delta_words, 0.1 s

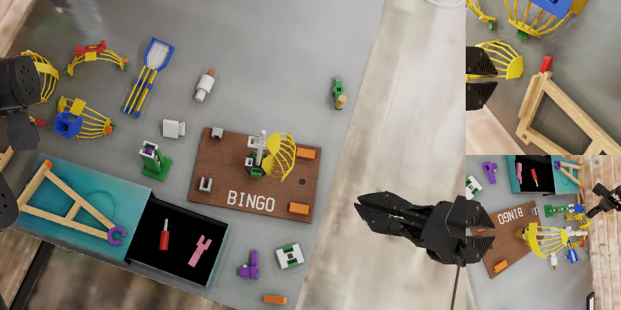R 229 832 199, -69 58 43, 53 0 85, 9. L -456 955 498, -23 83 52, -97 -12 -23, 9. Camera 1013, 0 94 33, 100 0 0

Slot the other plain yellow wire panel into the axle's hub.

R right 0 tipaway 0 close 1 L tipaway 0 close 9
